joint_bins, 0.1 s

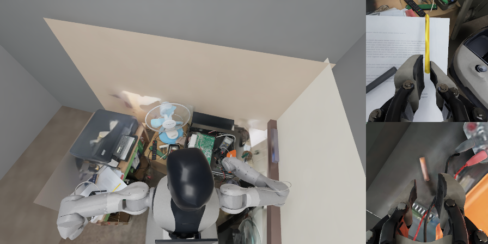R joints -62 -6 24 -122 -22 20 36, 351 -292 53, 46 17 -87, 42 -91 5, 25. L joints 44 15 57 -80 49 -9 87, 50 528 166, 74 -51 -44, -56 -83 1, 6. Camera -111 16 1399, 53 -1 -85, -1 -100 0

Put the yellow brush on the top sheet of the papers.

129 128 129 131 128 116 128 52 128 128 128 128 128 128 128 0
